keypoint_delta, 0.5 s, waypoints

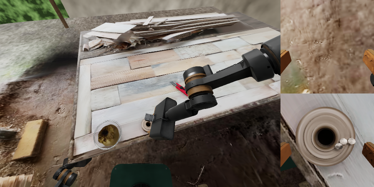R 51 454 126, -32 94 9, 28 0 96, 72. L -436 902 6, -4 96 29, 100 5 0, 72. Base. Camera 496, 0 84 55, 100 0 0

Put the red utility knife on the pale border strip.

R506481499498501496501501505 L500500500 B500500500
